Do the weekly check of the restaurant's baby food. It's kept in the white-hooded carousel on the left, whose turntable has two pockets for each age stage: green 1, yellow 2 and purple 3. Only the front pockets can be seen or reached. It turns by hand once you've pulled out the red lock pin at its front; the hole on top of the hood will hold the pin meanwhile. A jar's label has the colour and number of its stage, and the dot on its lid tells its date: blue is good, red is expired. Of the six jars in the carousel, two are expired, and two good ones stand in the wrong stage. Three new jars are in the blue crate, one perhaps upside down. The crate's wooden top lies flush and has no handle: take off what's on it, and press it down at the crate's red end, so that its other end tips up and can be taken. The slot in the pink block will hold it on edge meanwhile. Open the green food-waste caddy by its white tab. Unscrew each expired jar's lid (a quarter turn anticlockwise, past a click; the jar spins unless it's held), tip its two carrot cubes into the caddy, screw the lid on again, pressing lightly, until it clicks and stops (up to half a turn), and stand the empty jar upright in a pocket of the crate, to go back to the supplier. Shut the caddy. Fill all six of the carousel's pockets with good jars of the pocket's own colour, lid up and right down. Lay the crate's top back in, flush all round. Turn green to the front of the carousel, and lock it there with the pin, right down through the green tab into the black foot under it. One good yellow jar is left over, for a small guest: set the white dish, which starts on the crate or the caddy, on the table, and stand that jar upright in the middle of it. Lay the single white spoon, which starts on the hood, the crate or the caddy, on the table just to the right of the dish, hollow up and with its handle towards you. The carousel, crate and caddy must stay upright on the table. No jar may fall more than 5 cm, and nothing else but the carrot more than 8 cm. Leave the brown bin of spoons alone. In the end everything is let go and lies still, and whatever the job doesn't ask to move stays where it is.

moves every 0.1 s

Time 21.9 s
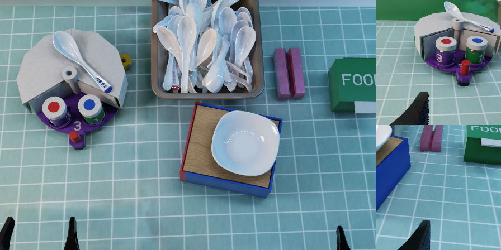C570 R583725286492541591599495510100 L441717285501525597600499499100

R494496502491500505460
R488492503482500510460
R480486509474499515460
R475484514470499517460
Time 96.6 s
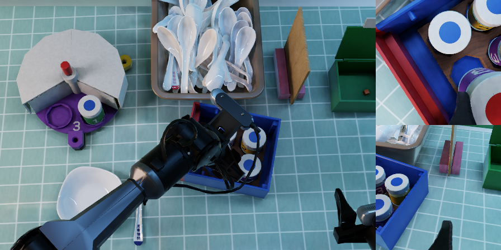C570 R575710300484549586598498520069 L517725318523595522572499430046

hold
L503511501
L506523502501500499490
L504534501
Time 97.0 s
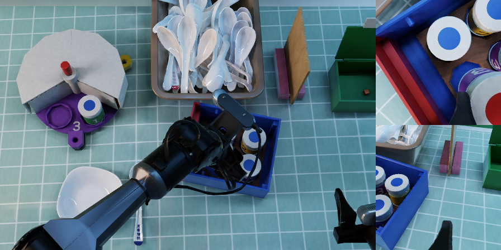C570 R575710300484549586598498520069 L518729319524594524571499430046

L501541499
L499537499
L499531499
L499524499
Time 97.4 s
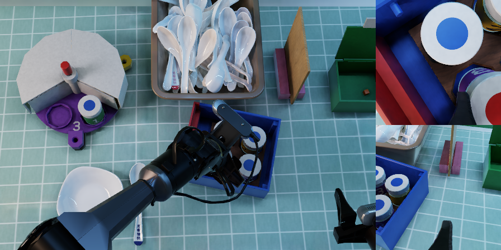C570 R575710300484549586598498520069 L519740319524594524572499430046

L498520499
L498513498
L497508498
L497505498
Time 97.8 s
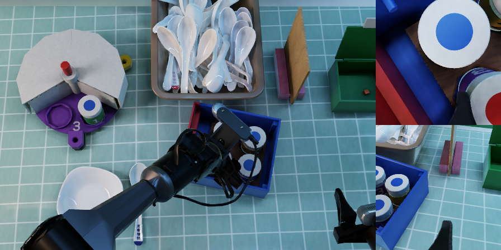C570 R575710300484549586598498520069 L519743319524594524572499430046

L497504498
L497504498
L497504498
L497503498
L498502499
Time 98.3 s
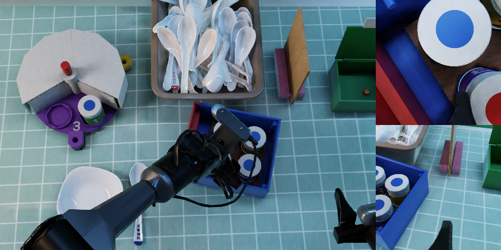C570 R575710300484549586598498520069 L519744319524594524572499430046

L498502499
L499501499
L499501499
L499501499
L499501499
L499501499
L499501499
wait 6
L499501499500500501514
L499501499500500501506
hold
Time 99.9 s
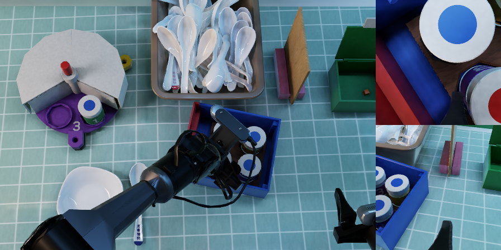C570 R575710300484549586598498520069 L518744319523594524572500431053

hold
hold
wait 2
L501485500
L501472501
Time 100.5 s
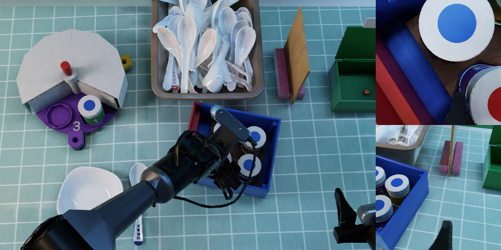C570 R575710300484549586598498520069 L518743318522595523572500430052

L504464512501502498500
L508460524502504497500
L511469536504507496500
L510481542503508496500
